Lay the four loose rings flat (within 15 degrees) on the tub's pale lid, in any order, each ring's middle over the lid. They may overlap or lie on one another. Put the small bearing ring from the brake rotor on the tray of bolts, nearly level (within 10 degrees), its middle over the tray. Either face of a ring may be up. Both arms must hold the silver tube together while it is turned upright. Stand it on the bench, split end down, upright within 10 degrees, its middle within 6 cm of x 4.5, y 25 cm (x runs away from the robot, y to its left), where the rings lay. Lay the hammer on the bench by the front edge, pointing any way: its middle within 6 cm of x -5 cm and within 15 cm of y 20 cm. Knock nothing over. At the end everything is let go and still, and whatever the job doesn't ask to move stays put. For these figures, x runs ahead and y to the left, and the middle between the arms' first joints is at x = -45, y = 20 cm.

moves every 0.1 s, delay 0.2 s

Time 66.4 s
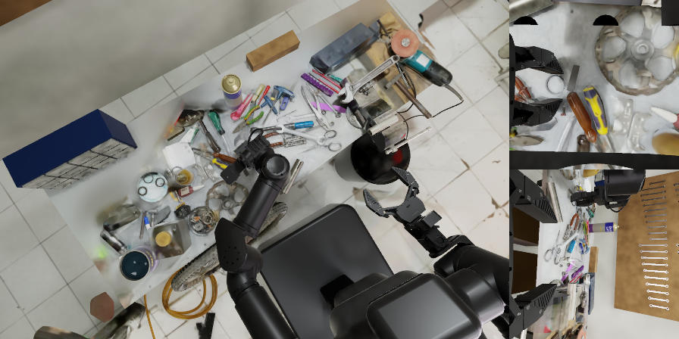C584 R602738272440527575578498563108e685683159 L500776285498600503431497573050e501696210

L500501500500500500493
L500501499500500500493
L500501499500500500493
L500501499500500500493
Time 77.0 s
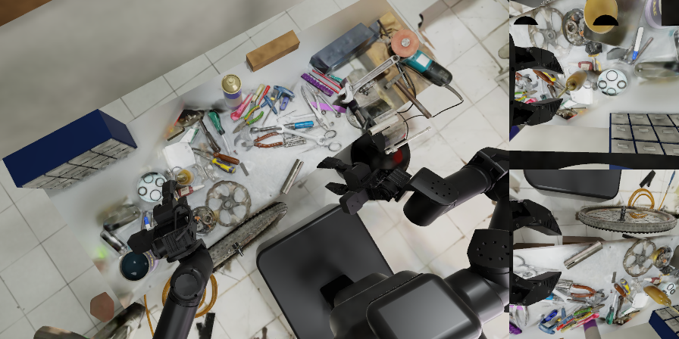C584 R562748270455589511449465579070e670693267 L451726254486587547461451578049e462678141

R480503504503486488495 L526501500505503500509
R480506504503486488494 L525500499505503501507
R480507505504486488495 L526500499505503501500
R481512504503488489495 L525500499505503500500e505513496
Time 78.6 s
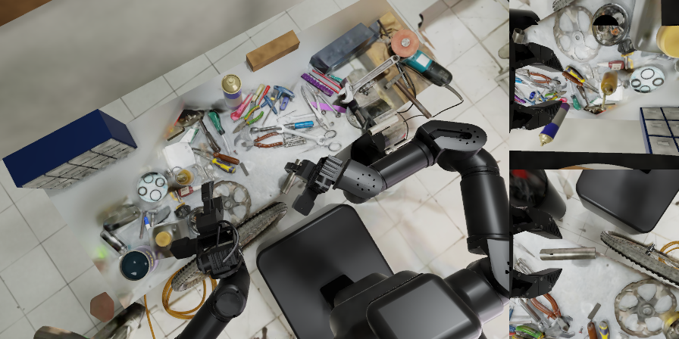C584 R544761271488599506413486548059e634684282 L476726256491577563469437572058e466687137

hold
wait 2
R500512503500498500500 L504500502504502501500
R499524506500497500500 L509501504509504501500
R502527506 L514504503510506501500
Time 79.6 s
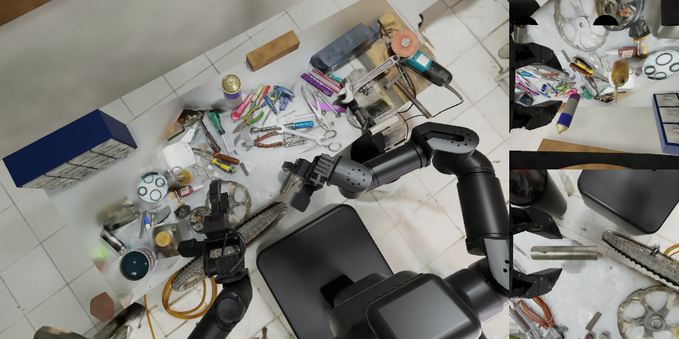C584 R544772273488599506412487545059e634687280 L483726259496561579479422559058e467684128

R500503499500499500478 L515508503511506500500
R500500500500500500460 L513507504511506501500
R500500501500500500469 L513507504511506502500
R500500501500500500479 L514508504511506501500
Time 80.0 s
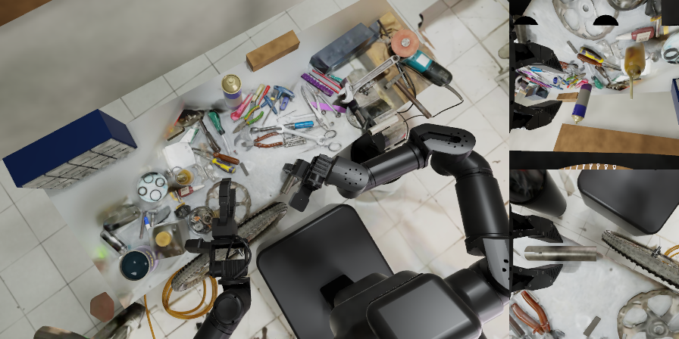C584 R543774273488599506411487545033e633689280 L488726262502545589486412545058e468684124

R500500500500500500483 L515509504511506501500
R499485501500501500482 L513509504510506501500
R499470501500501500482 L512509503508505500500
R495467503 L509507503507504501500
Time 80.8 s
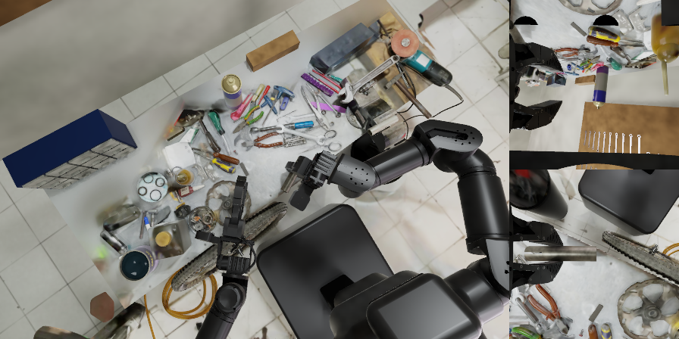C584 R542760276490599506414488550031e632684281 L499729266516518597496402519058e473693123

R488477512500506501490 L507505504504502501500e509516501
R486474514500509500490 L511505506506503501500e511521503
R480468517501509501490 L511508506506503500500
R486477512501506501490 L508505505504502500500
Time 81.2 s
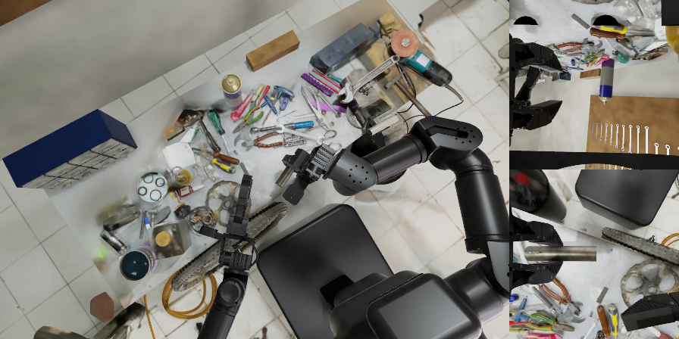C584 R537750280490599507419488558031e627680282 L503731268520510598498401511058e476699124

R488481511501505501490 L506505504503501500500
R490483510500505501490 L507504504504502501500
R490483509500505501490 L507505504503502500500
R492486507500505501490 L505503504
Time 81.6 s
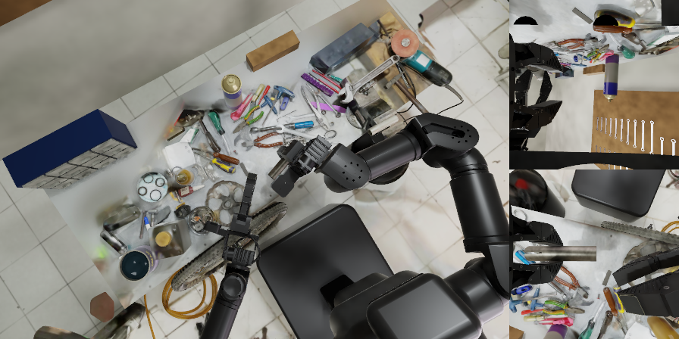C584 R533743284490599508424487564031e621676282 L507732269523504597499400505058e478704126

R493489506500503501490 L504502503501501500500
R494490505500502501490 L503502502502501501500
R495491504501502500490 L503502502
R495492503501502500490 L503503502
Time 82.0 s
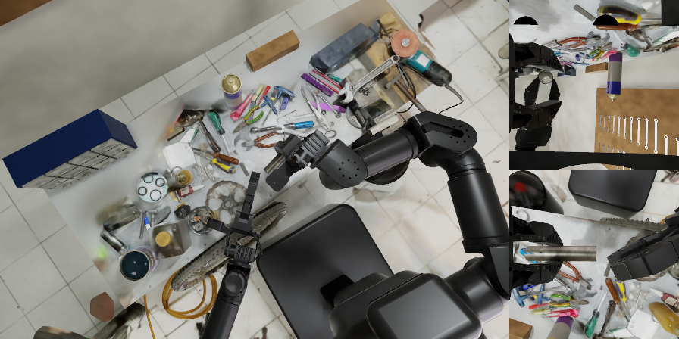C584 R530739286490599509427487567031e618674282 L508733270524502597500400502058e480707127

R496493504500502501490 L503502502501501500500
R497493505500503501490 L503502502
R497494503e497490501 L502501501
R497496501e498491501
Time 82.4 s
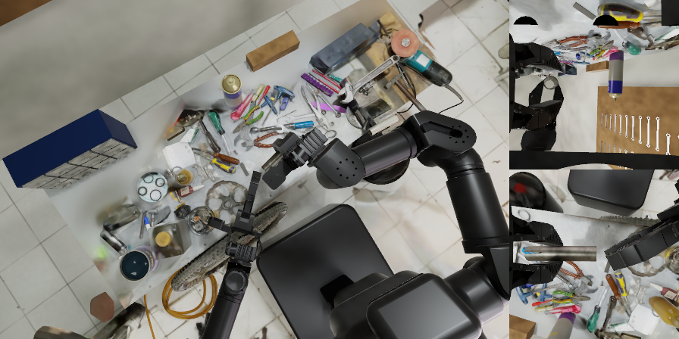C584 R529736288491599509430487570031e617672282 L510734271525500597500400501058e480708128

R499497502
hold
hold
L508501508
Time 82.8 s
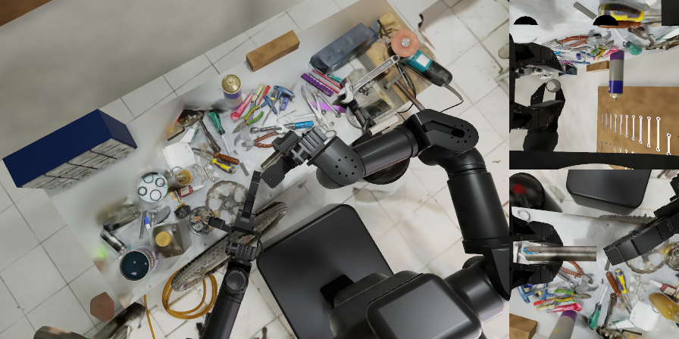C584 R529735288490599509430486570031e616670283 L510734271525500597500400501058e481709129

L515501515
L517500517
L515500516
L512500513
L509500511
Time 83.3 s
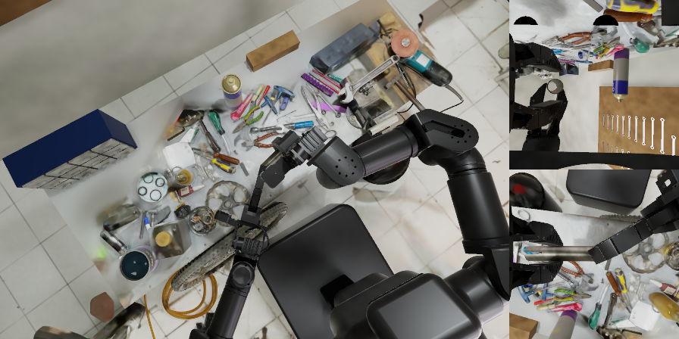C584 R529735288490599509430486570031e616670283 L516734277525501597500400501058e484714133

L504500506501500500479
L501500502501500500479
L499501500500500500483
L500500500500500500493
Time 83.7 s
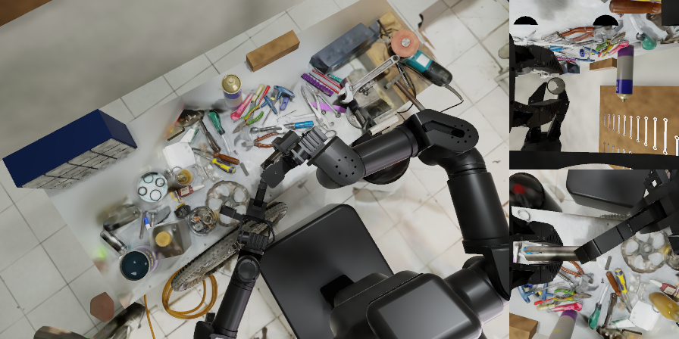C584 R529735288490599509430486570031e616670283 L519734280525500597500400500043e486717135

hold
hold
hold
hold
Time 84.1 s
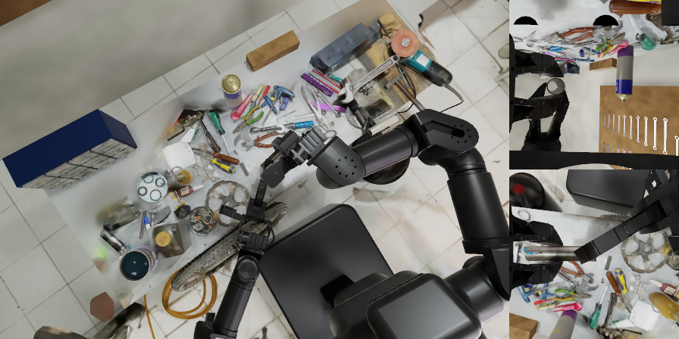C584 R529735288490599510430486570031e616670283 L519734280525500597500400500037e486717135

L500500500500500500476
L500500500500500500475
L500500500500500500482
L500500500500500500482
R500501500498501502490 L500500501498501502482
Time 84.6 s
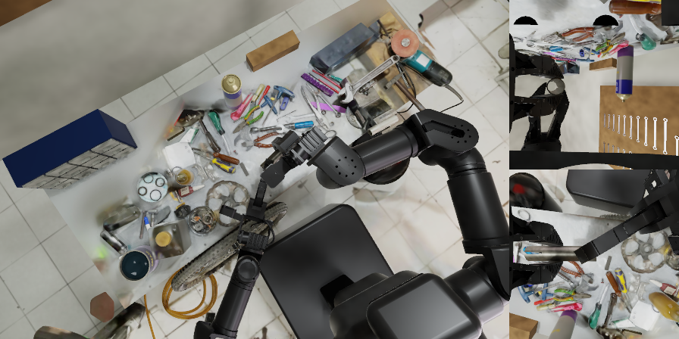C584 R529735288490599510430486570031e617671283 L519734280525500597500400500031e485716136

R500503500496502504490 L499500501496502504490
R499504499493504507490 L499500501493505507490
R499506498491506510490 L499500501491506509490
R498506498490507512490 L498499502490507512490
R498507498489507513490 L498499502490507513490
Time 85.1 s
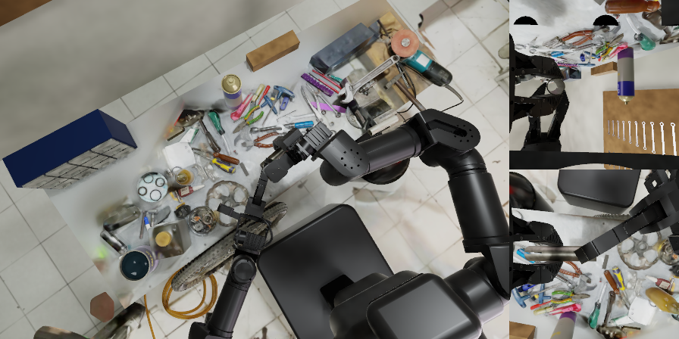C584 R528737288481598502435487575031e622677282 L518734281530511595509401509031e482713137

R497506498489507515490 L498498502490508514490e488488508
R498507496489507515490 L499499502490508514490
R496506496490507515490 L498498502491508514490
R496506496490508515490 L498498502491508514490
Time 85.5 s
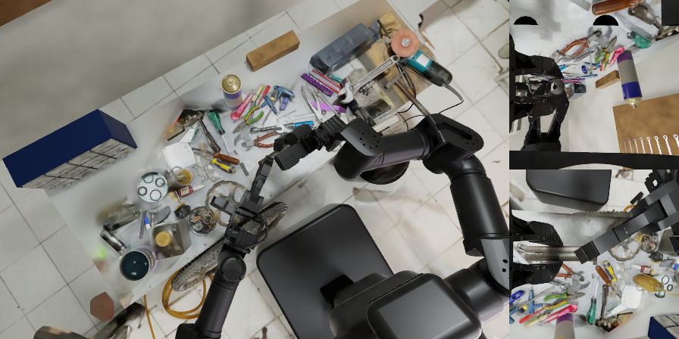C584 R527740287462592490446487583031e632689279 L517734281535532588530407522031e476707140

R495506496490508515490 L498499502491508515490
R495506496491507515490 L498499502492508515490
R495505496491507516490 L499499502492508515490
R495505496491507516490 L499499501492508515490
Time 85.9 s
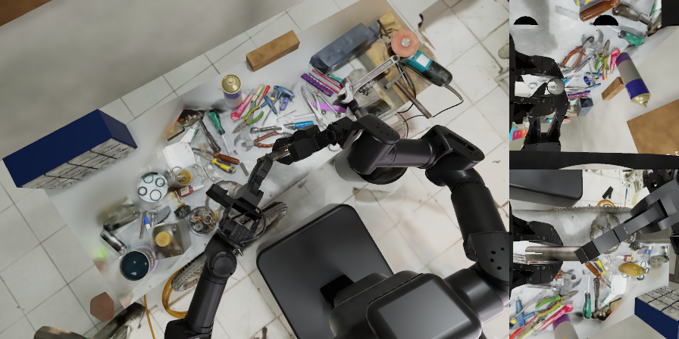C584 R524743285440578483460489591031e642703270 L516734282535553577554421530031e471702148

R494505496492508516490 L499499502493508515490
R493505497493508516490 L499499502494508515490
R493504497493508516490 L499500502494508516490
R492504497493508516490 L498499502494508516490
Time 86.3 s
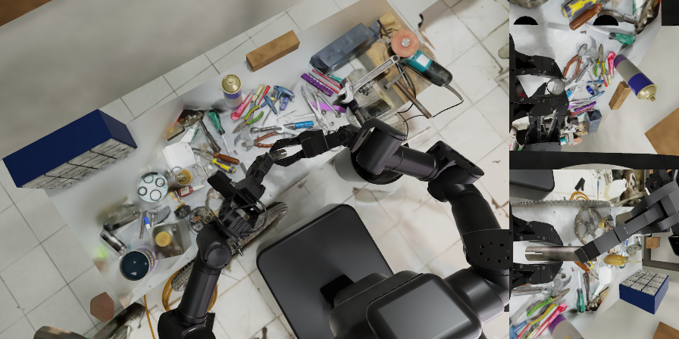C584 R522744284424563483471491595031e648713260 L515734283530567568571437531031e469698156

R491503497493507517490 L498499502494508516490
R491503497494507517490 L499500502495507516490
R491503498494508517490 L499500502495508516490e504495526
R490502498494508517490 L499500502495508516490
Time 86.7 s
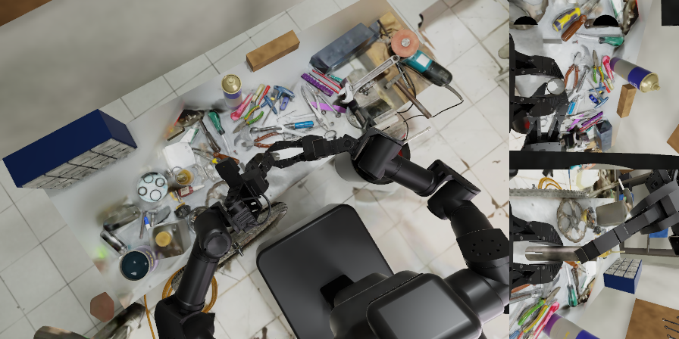C584 R518745284410541487483493598031e652721248 L513733284519578559587458527031e469695166

R490501499495508517490 L498499502496508516490
R490500499496508517490 L498499502497508516490
R490500500497507516490 L499499502497507515490
R491499500497506515490 L499499502498506514490
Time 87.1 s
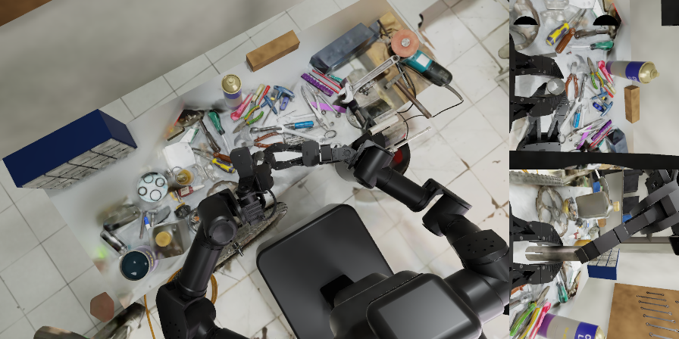C584 R513745283402518496495497600031e649727236 L512733284506585553597482519031e470692176

R493499500498505511490 L499499502499505511490
R495500500498504508490 L500500501499504508490
R497499500499502504528e499499505 L501500501499502504490
R499500500499500501528e505497510
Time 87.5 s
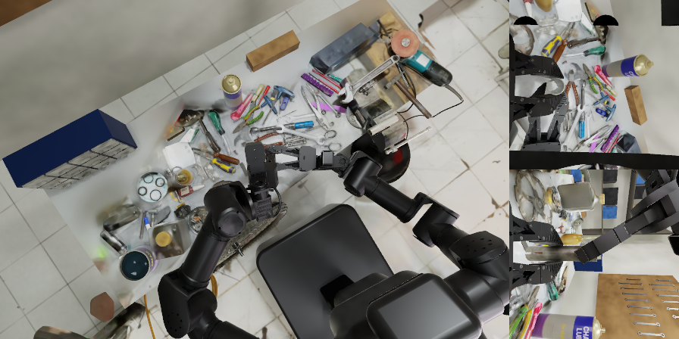C584 R510745284400501503503500600031e645730230 L511732285495586551599499512031e471689181

R511497498501499500524
R523495496500499500510
R529491497499500496500 L500509500
R529489498499501493500 L500519500
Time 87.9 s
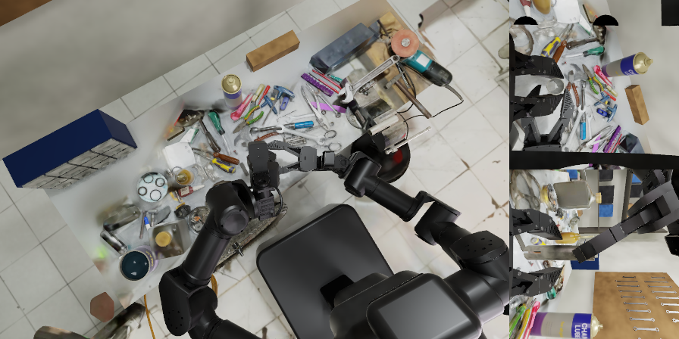C584 R514743284400500503503500600057e649729231 L511733285494586550599500511031e472689182

R526484497500501492500 L501521499
R522486496500501492500 L501517499
R518486496500501493500 L500512500
R515490497500501494500 L500510499
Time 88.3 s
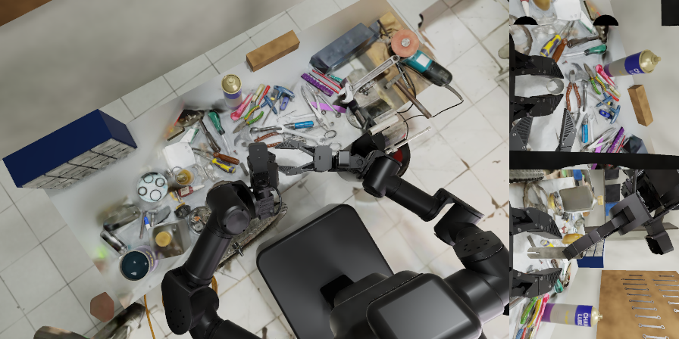C584 R525738284401513505506501600058e663725232 L511740285494586550599500511031e472691182

R511493498500501496500 L500507500
R506497498 L500508500
R502500498 L500509500
R501501498 L501509499
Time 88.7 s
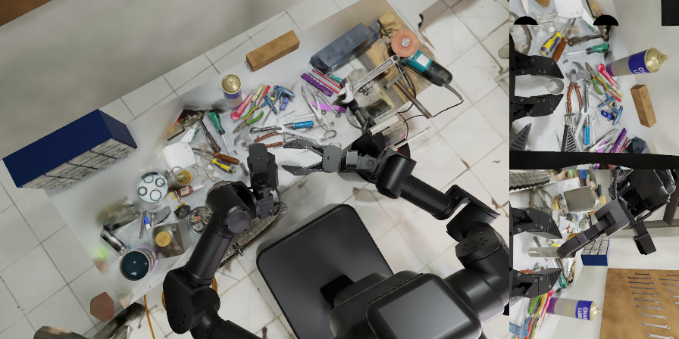C584 R529735283402517507507500600058e668723233 L511743285494586550599500511031e473693181

L500508499
L500508500
L500508500
L500506500
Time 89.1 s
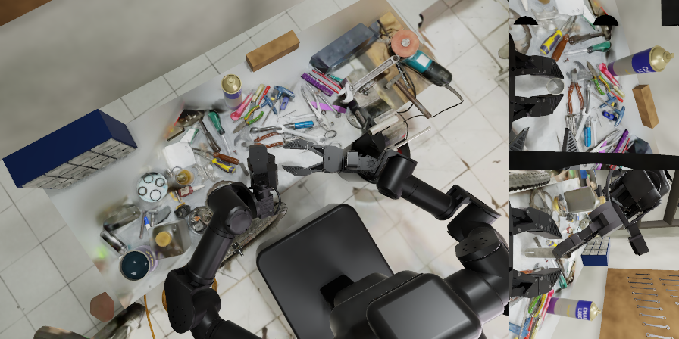C584 R529735283402517507507500600058e668723233 L511746285494586550599500511031e473694180

L501503500
hold
hold
hold
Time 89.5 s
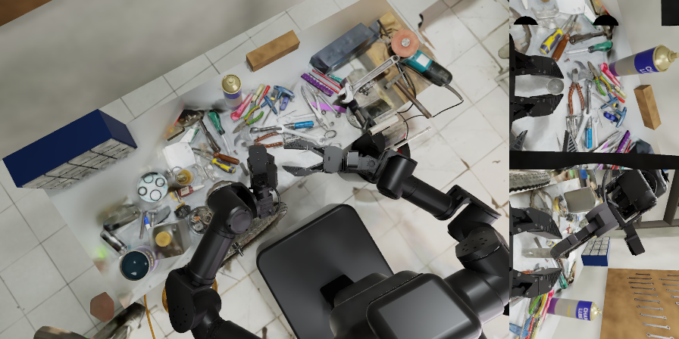C584 R529735283402517507507500600058e668722233 L511747285494586550599500511031e473695180

L500502500
L500503500
L500503500
L500503500
L500503500
L500503500
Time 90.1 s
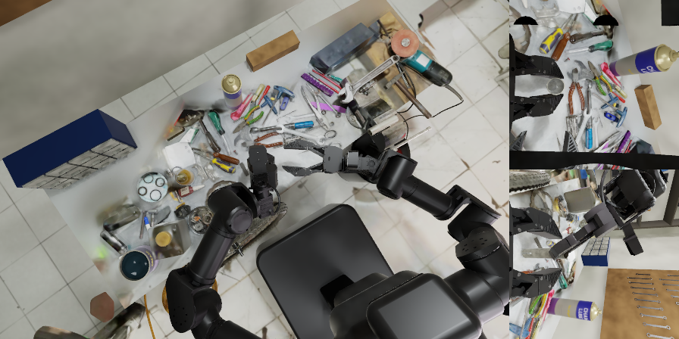C584 R529735283402517507507500600058e668722233 L511748285494586550599500511031e473695180

L500503500
L500503500
L500503500
L500503500
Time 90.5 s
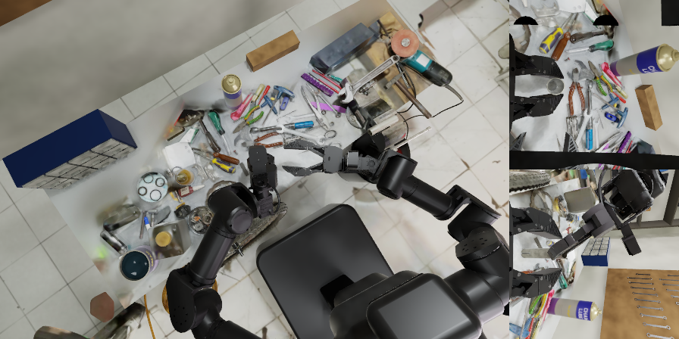C584 R529735283402517507507500600058e668722233 L511749285494586550599500511031e473695180

L500503500
L500500500
hold
hold
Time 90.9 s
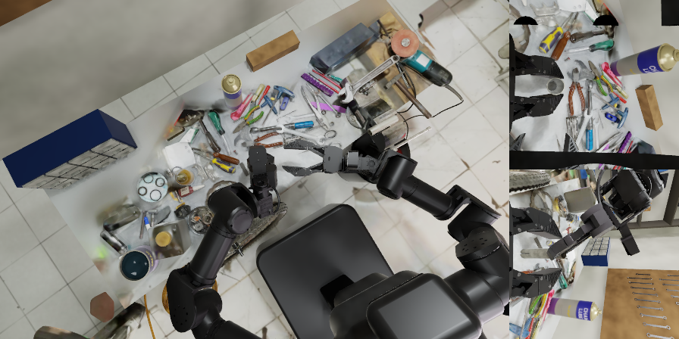C584 R529735283402517507507500600058e668722233 L511750285494586550599500511031e474695180

hold
L500500500500500500514
L500500500500500500506
L500500500500500500526
L500500500500500500522
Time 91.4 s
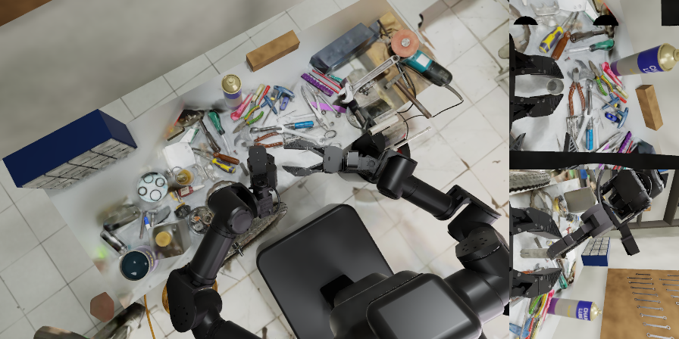C584 R529735283402517507507500600058e668722233 L511750285494586550599500511039e473695180

L500490500500500500517
L500480500500500500507
L499463502
L499454502
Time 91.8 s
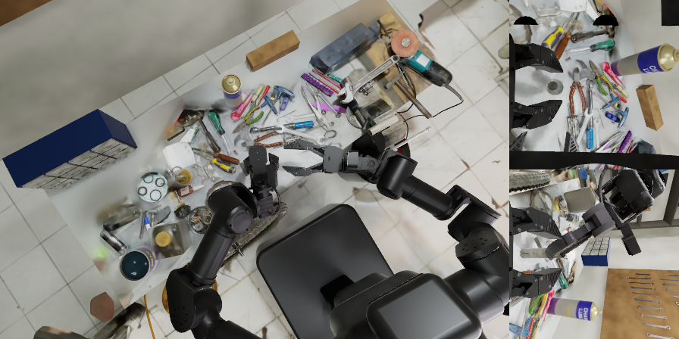C584 R529735283402517507507500600058e668722233 L511747285495587550599500511057e473694180

L498468503
L499489503
hold
hold
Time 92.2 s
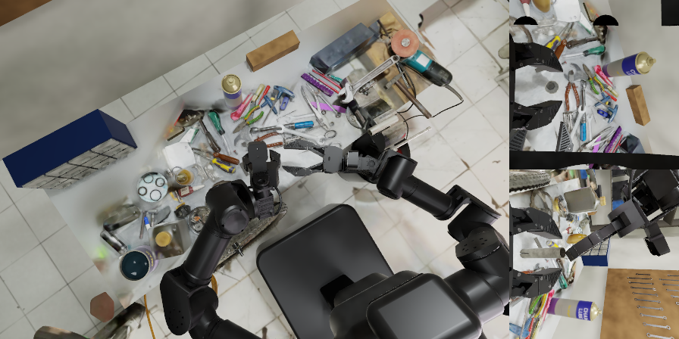C584 R529735283402517507507500600058e668722233 L511735285495586550599500511058e472689182

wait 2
R508498511499502495489 L495493489
R517496521498505490489 L491487479
R522489528499507489491 L487484476
R522489527499507489500 L488485475
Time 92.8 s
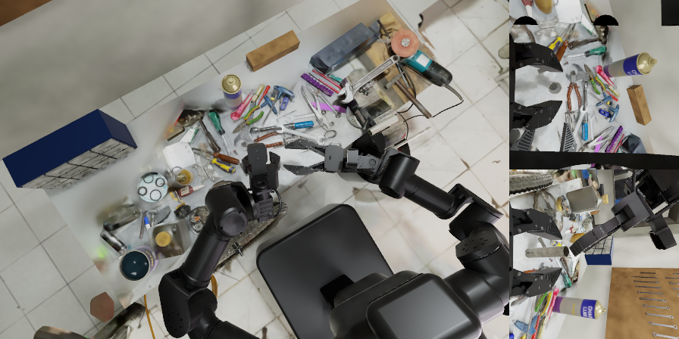C584 R532736287404525509510502599050e670721235 L509733281494586550599500511058e470688179

R522490528499507489500 L487487474
R521489528499507488500 L486490473
R522489528499507489500 L486493473
R522487528499507490500 L486495472
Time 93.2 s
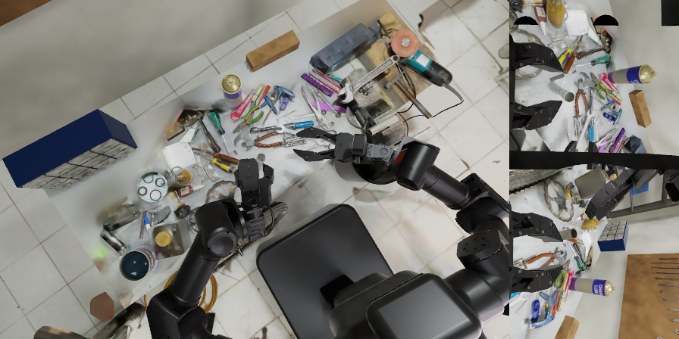C584 R542734297412543518521503598047e672716242 L504728270494586550599500511058e465685168

R523491528498508490500 L486496472
R522490528499508491500 L485497472
R523491527498508491500 L485497472
R524492527497508492500 L485497472
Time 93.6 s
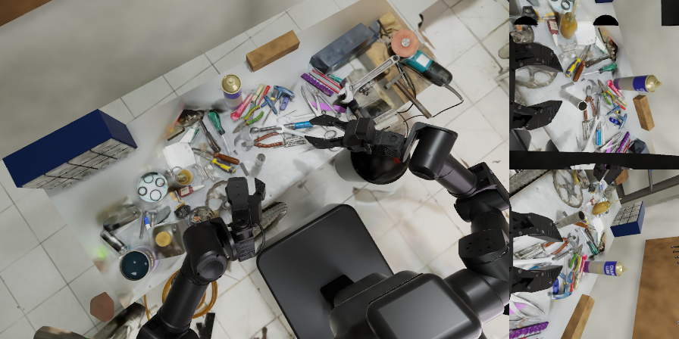C584 R552732308422557525532502595047e669713250 L498726259495586550599500511058e462681155

R524492528497509493500 L485496472
R525494527497509493500 L485496472
R524494525497509494500e491490517 L484497472
R525494525497509494500e492488518 L485497472
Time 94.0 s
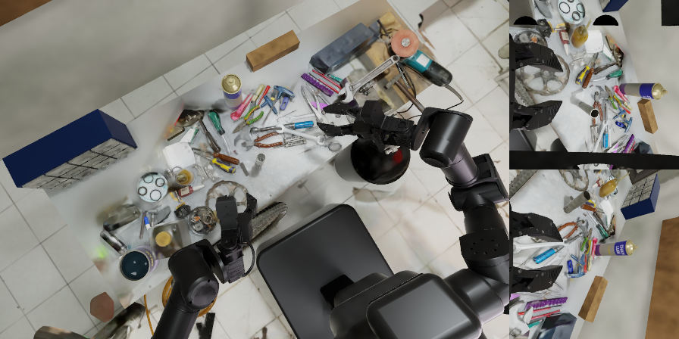C584 R562731318433568530543502590047e664711256 L492725247495586550599499511058e462674140

R528496525497509493500 L485497472
R527495524497509494500 L485497472
R529497522496508494500 L491498483
R531499520496507494500e516472514 L497499495
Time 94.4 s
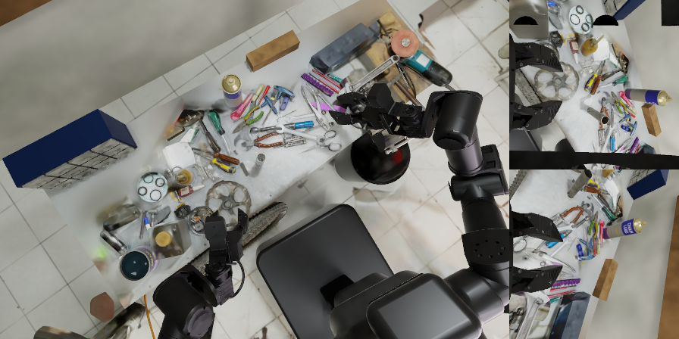C584 R574730328445576535556502583047e664704263 L486724235495586550599500511058e464664127

R532499518497506494500e517474510
R533500517497506494500
R533500514497505495500
R533500512497504496500e521476502
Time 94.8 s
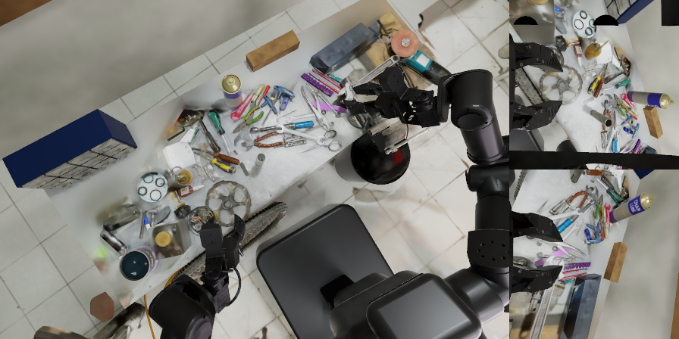C584 R586730334454581535562501579047e669695267 L485724234494586550599500511058e465661123

R535500510497504496500e526472499
R537501509498503496500
R536501507498502496500
R536501506498502496500
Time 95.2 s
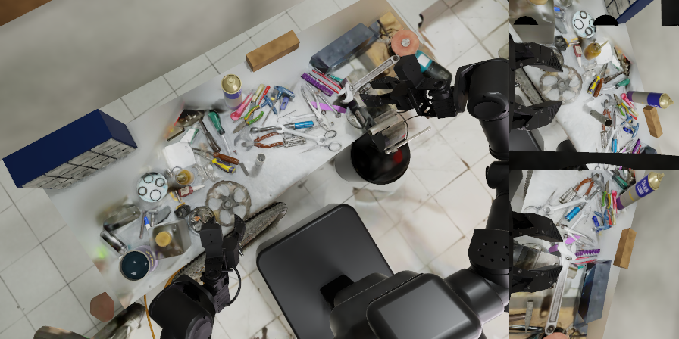C584 R599729338459585533565501576047e677686267 L485724234494586550599500511058e465661123

R536500506498502497500e526467491
R537501507498503497500e528461489
R541504505497503496500
R538504504497502496500
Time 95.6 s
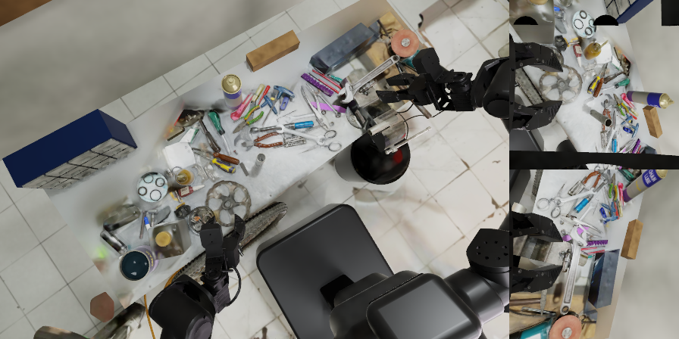C584 R613729340463587532567501574047e685676265 L485723234494586550599500511058e465661123

R538502506498502496500
R537501506498502497500e514462490
R538501506498502497500e512451489
R541504505497502496500
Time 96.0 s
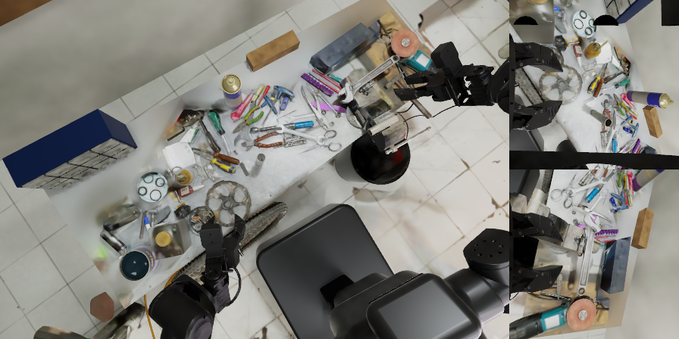C584 R626729342467589530568502573047e692663261 L485723234494586550599500511058e465661123

R542505504497502495500
R540504505498502496500
R538505505498502497500
R538507505498503496500
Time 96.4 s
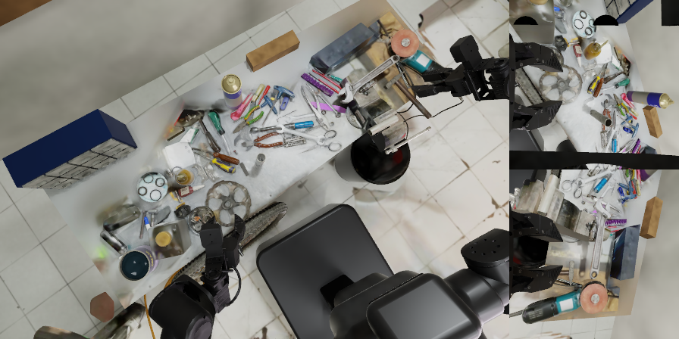C584 R641729344471592527570501572047e694649258 L485723234494586550599500511058e465661123

R533514505498502497500
R528522504
R521531501
R515535499500501499500
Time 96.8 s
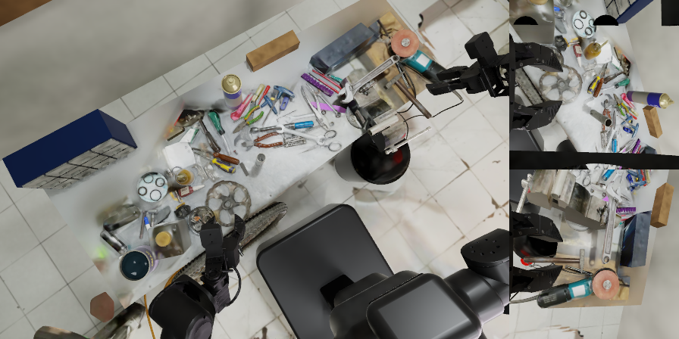C584 R653734347474593525571501571047e695646257 L485723234494586550599500511058e465661123

R508536499
R505538499500501501500
R503523499
R503521499
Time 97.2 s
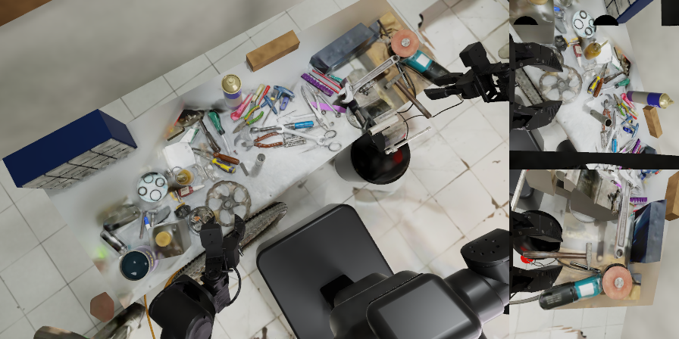C584 R656748347473593527571500570047e695650257 L485723234494586550599500511058e465661123

R500521503
R499523502
R499512502
R498509503
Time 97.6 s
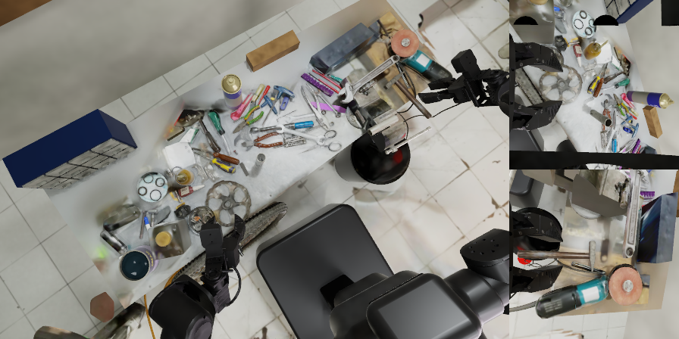C584 R657756347474593526572501570047e695655258 L485723234494586550599500511058e465661123

R498509505
R498511503
R498508503
R498506504
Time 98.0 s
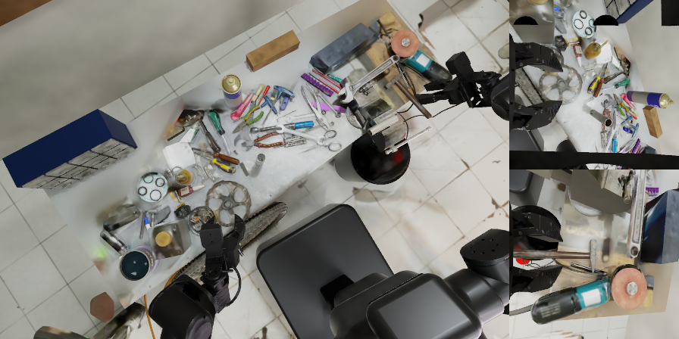C584 R656760348474593526572501570047e694660259 L485723234494586550599500511058e465661123

R498506504
R498506504
R498506503
R499503502
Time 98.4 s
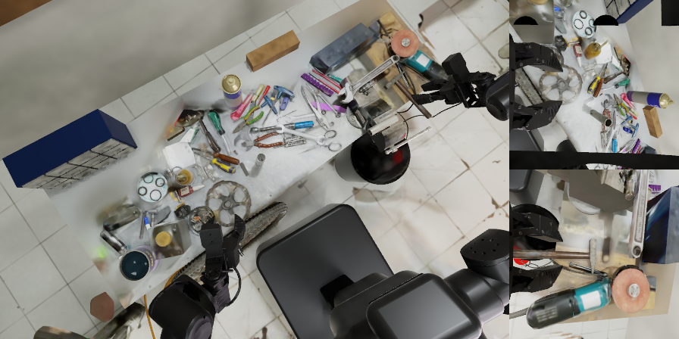C584 R655763349474593526572501570047e693664259 L485723234494586550599500511058e465661123

hold
hold
hold
hold
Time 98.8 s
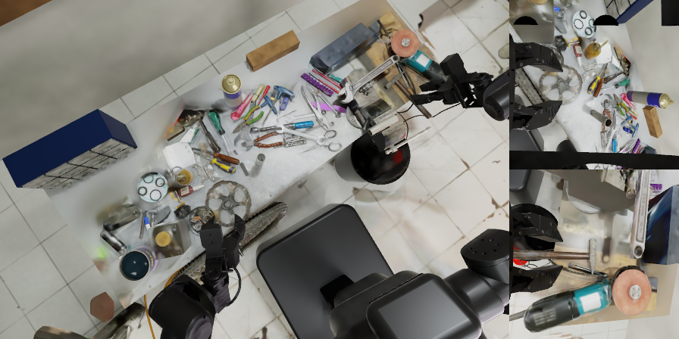C584 R655764349474593526572501570047e691668261 L485723234494586550599500511058e465661123

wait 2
R496509507497501496500
R492518513493501493500
R479519514494502498500
R482517513497501499500
R491516506
R494515502
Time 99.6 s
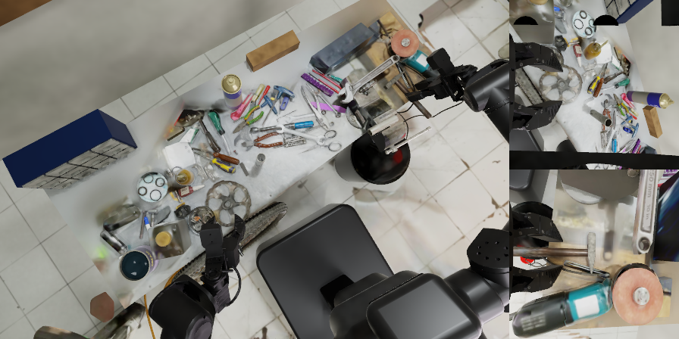C584 R653772354482596519573500569047e683680265 L485723234494586550599500511058e465661123

R498508501500500500481
R499503499500500500481
R499503498499500500486
R498504496499500501494
